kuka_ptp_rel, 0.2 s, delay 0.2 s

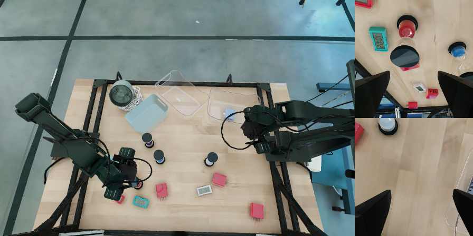R joints -4 53 51 -66 -1 -17, 15 -267 163, 1 36 -93, 98 20 8, 65. L joints -37 77 57 -47 -11 -24, -161 202 139, -9 -43 -90, 98 -21 0, 66. Camera -262 24 935, 41 0 -91, 2 -100 1

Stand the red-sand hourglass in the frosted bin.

R: PTP_REL {A1 0.74, A2 -0.26, A3 -0.07, A4 0.05, A5 0.24, A6 1.76}
R: GRIP(65.5)
L: PTP_REL {A1 0.05, A2 -0.05, A3 -0.04, A4 0.00, A5 0.01, A6 0.04}
L: GRIP(66.0)
